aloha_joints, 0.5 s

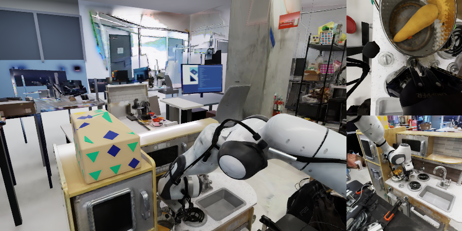R joints 24 70 -17 -83 42 155 57, 692 102 94, 14 8 -99, 96 24 15, 22. Camera -21 553 864, 82 -51 -27, -53 -85 0
[0.412, 1.217, -0.291, -1.446, 0.734, 2.711, 0.991, 0.25]

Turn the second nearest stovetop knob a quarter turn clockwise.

[0.451, 0.966, -0.327, -1.723, 0.741, 2.705, 0.946, 0.94]
